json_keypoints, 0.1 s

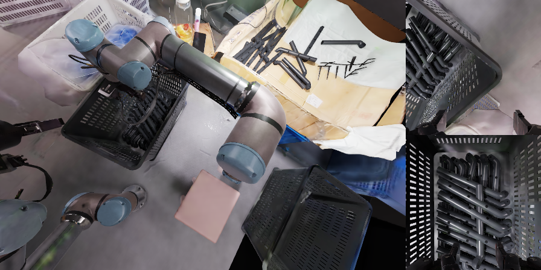R 461 90 282, 0 0 -100, 77 64 0, 50. L 384 364 413, 48 -8 -87, 18 98 1, 87. Camera 87 -32 868, 13 -18 -98, -39 -91 11
{"right": {"points": [461.6, 89.8, 402.4, 434.1, 67.3, 282.5, 487.9, 112.4, 282.2]}, "left": {"points": [325.7, 373.2, 517.5, 393.3, 416.5, 413.5, 374.1, 311.3, 412.2]}}

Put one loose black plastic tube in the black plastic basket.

{"right": {"points": [460.1, 89.1, 465.8, 432.7, 66.5, 345.9, 486.6, 111.8, 345.7]}, "left": {"points": [325.7, 373.2, 517.5, 393.4, 416.9, 413.6, 374.0, 311.0, 412.2]}}
